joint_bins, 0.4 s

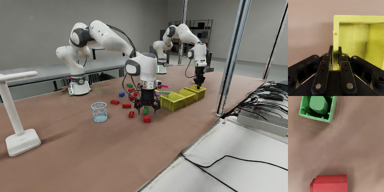R joints 1 50 12 -75 -10 123 -122, 727 -398 50, -2 0 -100, 67 75 -2, 85. L joints -20 48 -7 -78 9 138 -25, 713 208 73, 14 -7 -99, -6 -100 7, 10. Camera 1295 -925 505, -69 61 -40, 66 75 0

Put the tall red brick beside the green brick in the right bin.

127 125 128 118 127 136 129 255 128 128 128 128 128 128 128 1
